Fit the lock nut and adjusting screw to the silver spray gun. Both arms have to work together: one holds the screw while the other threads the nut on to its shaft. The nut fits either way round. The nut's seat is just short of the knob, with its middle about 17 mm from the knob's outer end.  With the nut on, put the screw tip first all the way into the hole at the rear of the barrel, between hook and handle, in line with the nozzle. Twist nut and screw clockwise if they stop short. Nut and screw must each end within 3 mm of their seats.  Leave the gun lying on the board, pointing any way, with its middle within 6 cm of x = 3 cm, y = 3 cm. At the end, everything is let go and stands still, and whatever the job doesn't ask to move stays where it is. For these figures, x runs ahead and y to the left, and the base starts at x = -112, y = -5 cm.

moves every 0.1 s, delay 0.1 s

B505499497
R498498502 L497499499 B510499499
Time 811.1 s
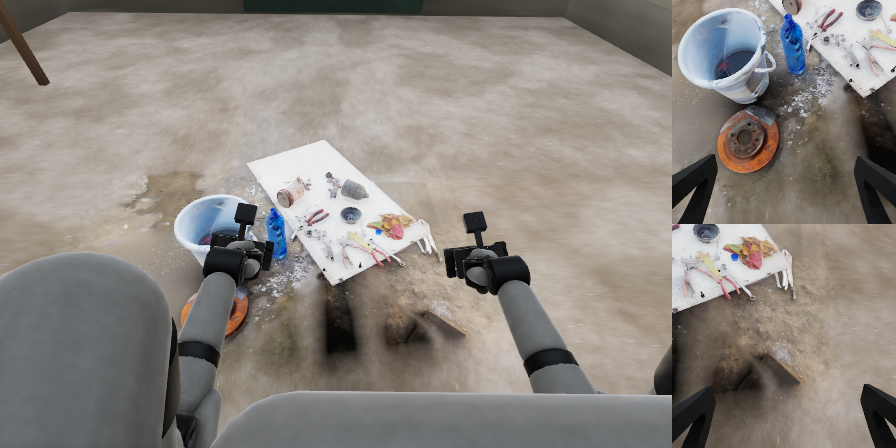C545 R582657382514567573598480501089e571601267 L445654386491567574598519495089e452601269

R499498502 L497499500 B515498500
R500498501 L497500500 B518497500
L497499500 B519497500
R499499501 L497499500 B519496500
B519496500
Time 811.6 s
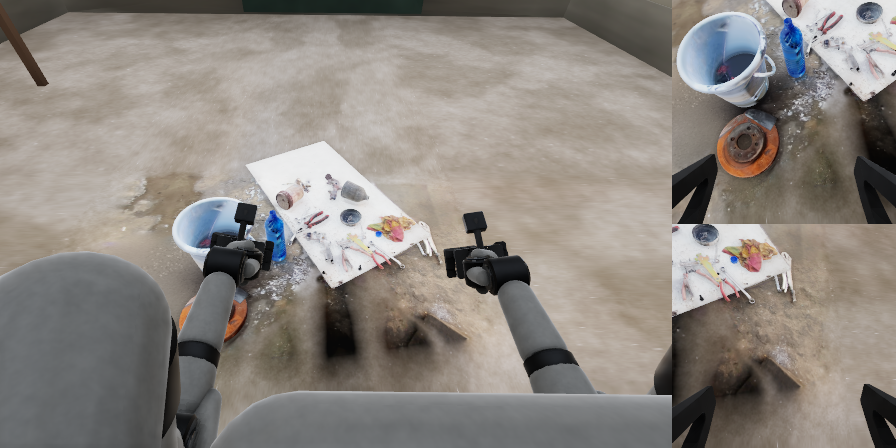C545 R581659381513567573598480502089e571603265 L444656383490567574598519496089e452603266

B519496500
B519496500
B519496500
B519496500
B519495500
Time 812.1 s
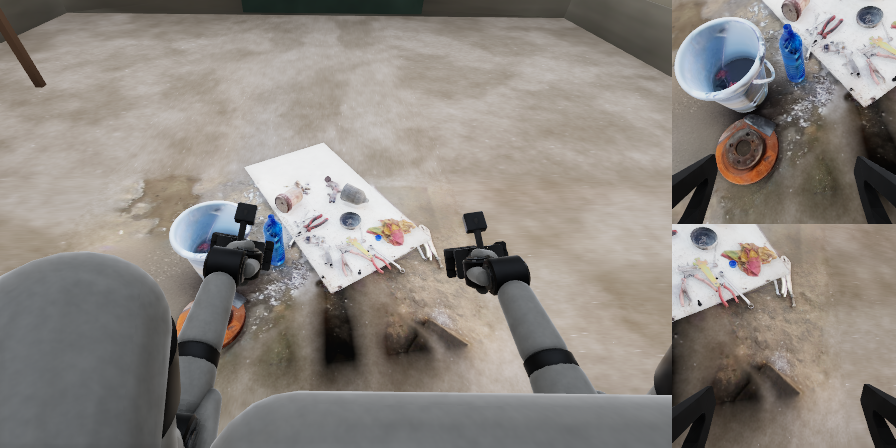C545 R587658378513567573598480502089e577602263 L450655381490567574598519496089e458602264

B519495500
B519495500
B520496500
B520496500
B520496500
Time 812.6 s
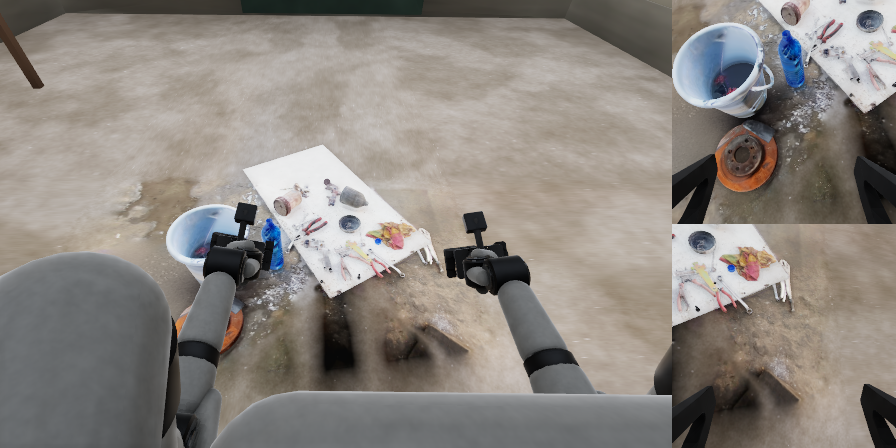C546 R583657384513567573598480502089e573601268 L446653386490567574598519496089e454600269

B519496500
B519496500
B519496500
B519496500
B519495500
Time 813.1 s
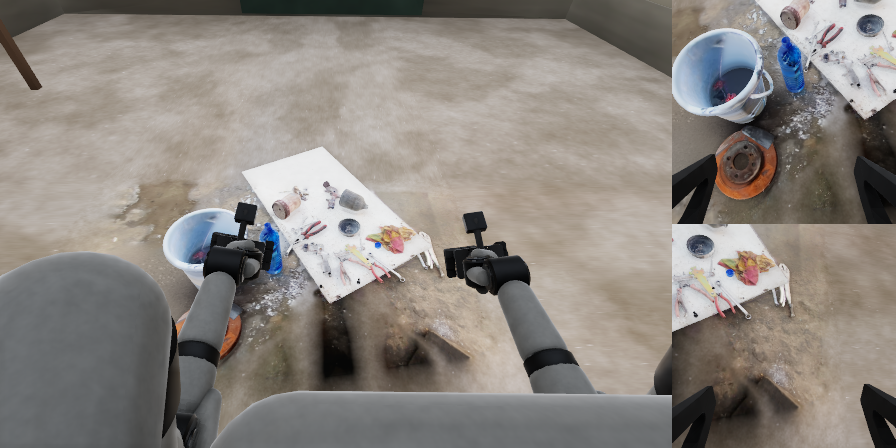C545 R583662380513567573598480501089e572606265 L446659384490567574598519495089e453606266

B519495500
B519495500
B519496500
B519496500
B519496500
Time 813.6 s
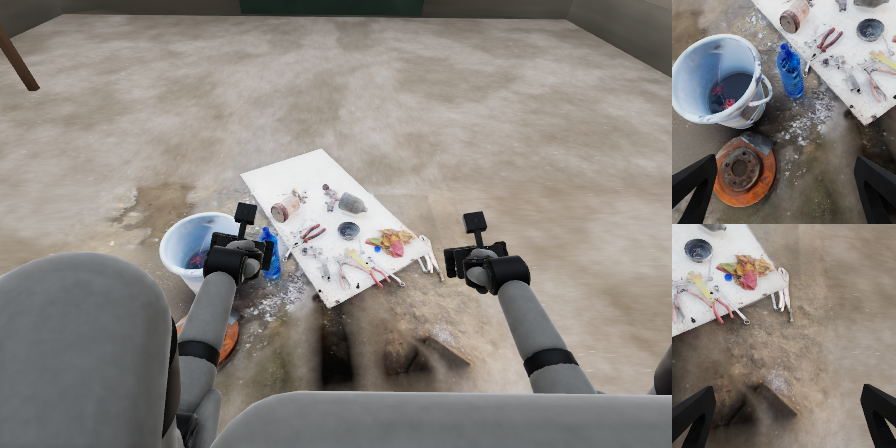C545 R586660376513567573598480502089e575604260 L449657379490567574598519496089e456604262

B519496500
B520496500
B520496500
B520496500
B519495500
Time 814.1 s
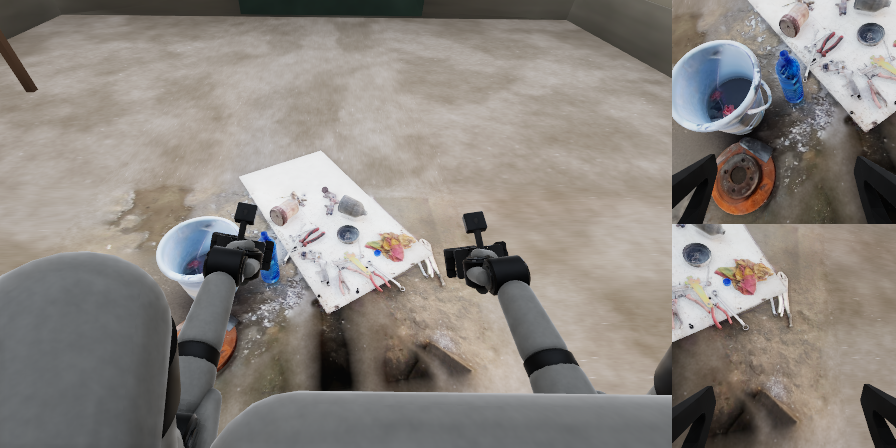C545 R581659386511567573598480504089e573604270 L444656386489567574598519498089e454603268

B519495500
B519495500
B519496500
B519496500
B519496500
